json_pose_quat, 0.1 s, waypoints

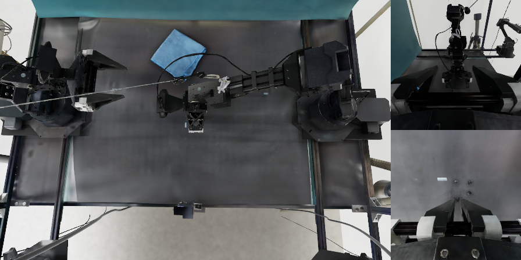R -14 -17 26, 1 -2 -100, 100 2 1, 7. L -4 175 295, -2 -100 -1, -100 2 1, 69. Camera -268 -18 925, 22 1 -98, 1 -100 0
{"right": {"position": [-0.014, -0.017, 0.026], "rotation": [0.008, 0.702, 0.712, -0.004], "gripper": 0.007}, "left": {"position": [-0.004, 0.175, 0.295], "rotation": [0.504, 0.502, -0.503, 0.490], "gripper": 0.069}}

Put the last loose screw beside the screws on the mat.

{"right": {"position": [-0.013, -0.014, 0.015], "rotation": [0.002, 0.703, 0.712, -0.001], "gripper": 0.004}}
